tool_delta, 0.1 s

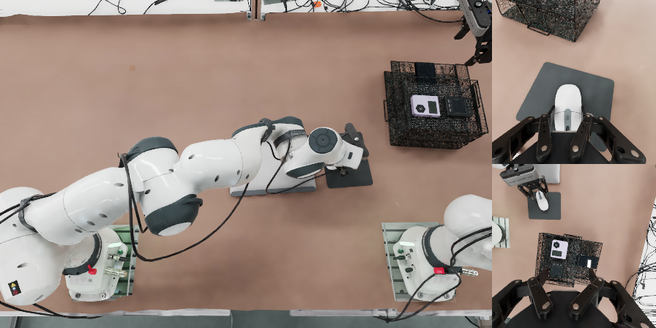R 604 688 567, 0 100 0, -8 0 100, 88. L 325 1004 356, 40 90 16, 36 1 -93, 58. Camera 1022, -1 95 32, 100 1 0

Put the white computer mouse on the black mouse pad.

R500500500500500500500 L500500500500500500467
